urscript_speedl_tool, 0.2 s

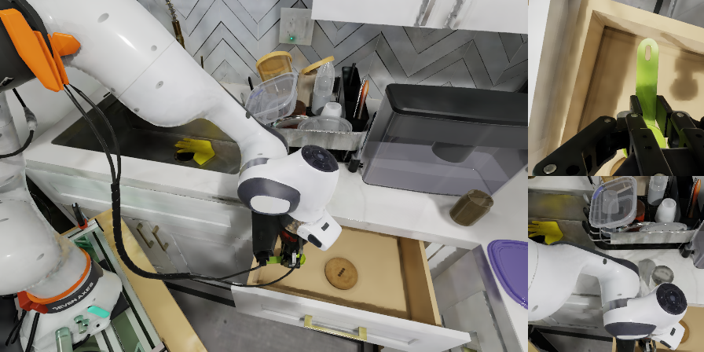R 54 634 294, -13 99 -7, -5 6 100, 19. Camera 782, 0 73 68, 100 0 0

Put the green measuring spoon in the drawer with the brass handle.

speedl(in_tool([-0.009, 0.017, 0.146, 0.09, 0.02, 0.02]), a=5)
rq_move(255)
